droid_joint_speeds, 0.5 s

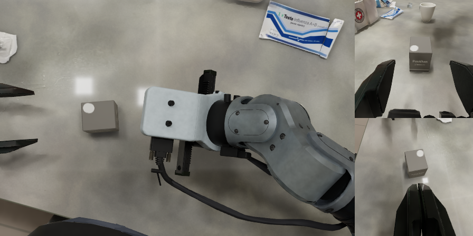R joints -80 -55 49 -30 58 51 42, 201 25 158, -13 69 -71, 98 18 0, 0. L joints 14 85 -35 8 -73 -59 -63, 155 191 90, 37 -90 -21, -92 -38 1, 60. Camera 157 8 710, 10 -2 -99, 31 -95 5

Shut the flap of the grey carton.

[-0.03, 0.00, 0.00, 0.00, 0.03, 0.02, 0.00, 0.51, 0.00, -0.01, 0.00, -0.01, 0.00, 0.00, 0.00, 0.25]
